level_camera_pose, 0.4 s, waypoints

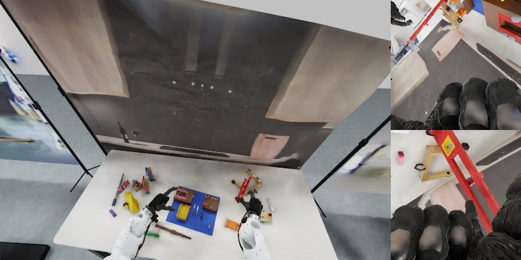R 316 1085 498, -51 41 76, -84 -3 -54, 58, tips -21 -107 188, -20 -180 188, -4 -125 121, 9 -127 110, 20 -126 100. L -111 1086 478, 100 5 -4, 4 -4 100, 94, tips -38 82 190, -36 203 190, 1 125 124, 13 124 111, 23 124 101. Camera 1274, 1 71 71, 100 -1 0
R579771374449541576416497446058t500500500i500500500m500500500r500500500l500500500 L472772369600505496504496600094t500500500i500500500m500500500r500500500l500500500

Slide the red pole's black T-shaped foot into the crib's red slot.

R585783377457546578412499452059
